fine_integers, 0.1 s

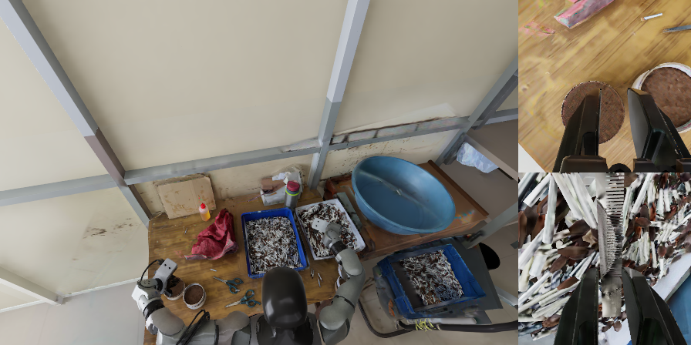R 412 -274 71, 43 -23 -87, 74 -47 49, 15. L 204 393 114, 47 -31 -82, -55 -84 0, 19. Camera -126 78 1079, 67 -2 -74, -3 -100 0
41185,-27433,7110,23523,13042,3831,1489,20385,39278,11416,27270,-8155,8481,1932

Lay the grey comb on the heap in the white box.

41559,-27515,6680,23349,12955,3957,0,20410,39274,11432,27262,-8160,8476,1954
